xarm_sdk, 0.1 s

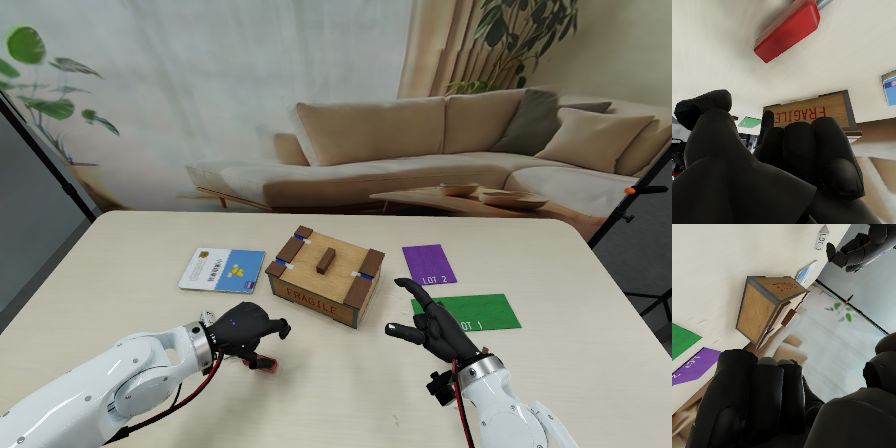R 377 -118 161, 27 96 -5, -94 27 20, 96, tips -53 -90 204, -48 -212 195, -20 -127 109, -5 -129 101, 11 -125 92. L 352 123 87, -18 -59 -79, 96 -28 -1, 44, tips -33 109 193, -32 161 189, -33 122 110, -15 126 104, -3 128 97. Camera 82 -11 704, 72 1 -70, 0 -100 -1
right.set_servo_cartesian([376.6, -117.7, 161.3, 102.8, 78.0, 176.9])
right.set_gripper_position(850)
right.move_thumb(-53.1, -89.8, 203.8)
right.move_index(-47.6, -212.3, 195.3)
right.move_middle(-19.7, -127.1, 109.4)
right.move_ring(-5.0, -129.3, 101.2)
right.move_little(10.9, -124.6, 92.5)
left.set_servo_cartesian([351.9, 123.0, 87.3, -179.2, 38.0, 74.5])
left.set_gripper_position(392)
left.move_thumb(-33.3, 108.8, 192.7)
left.move_index(-31.6, 161.4, 188.6)
left.move_middle(-33.5, 122.1, 109.8)
left.move_ring(-14.8, 125.9, 104.4)
left.move_little(-2.9, 128.2, 97.2)

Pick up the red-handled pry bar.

left.set_servo_cartesian([346.8, 135.5, 80.7, -179.7, 33.3, 71.0])
left.set_gripper_position(381)
